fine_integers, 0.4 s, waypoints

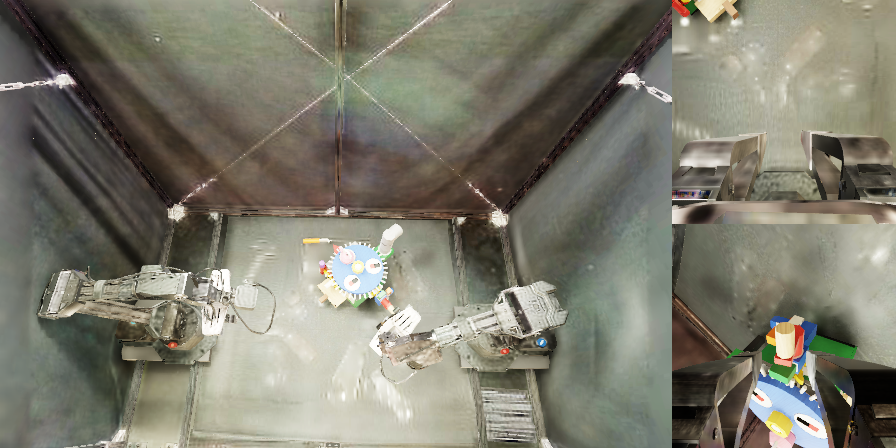R 30 -165 161, 57 -14 -81, -55 66 -50, 33. L 3 256 276, 0 -29 -96, -100 -1 1, 27. Camera -223 0 1250, 44 0 -90, 2 -100 1
3030,-16490,16100,-10006,23960,-4957,3301,308,25556,27615,20667,-20538,3024,2692

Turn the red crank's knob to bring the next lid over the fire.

1570,-17417,18925,-7084,25612,-3293,3364,309,25576,27604,20670,-20541,3018,2672
